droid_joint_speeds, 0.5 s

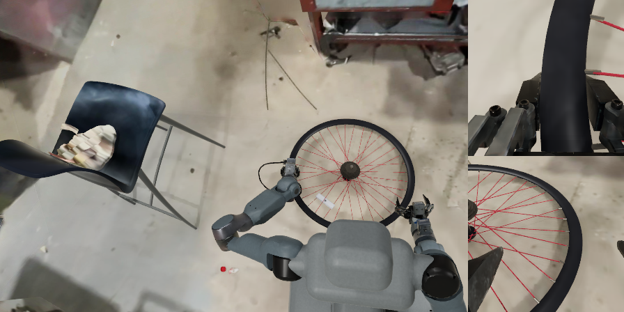R joints -113 71 27 123 13 -14 3, 304 -206 221, 81 13 -57, 15 -99 -2, 101. L joints 44 -35 32 -93 -77 20 -41, 462 331 100, 54 13 -83, -2 -99 -17, 32. Camera 4 -5 1959, 25 32 -91, 9 -95 -31

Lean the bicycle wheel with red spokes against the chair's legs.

[0.00, 0.00, 0.00, 0.00, 0.00, 0.00, 0.00, 0.00, 0.19, 0.05, 0.08, -0.24, 0.32, -0.38, -0.31, 1.00]
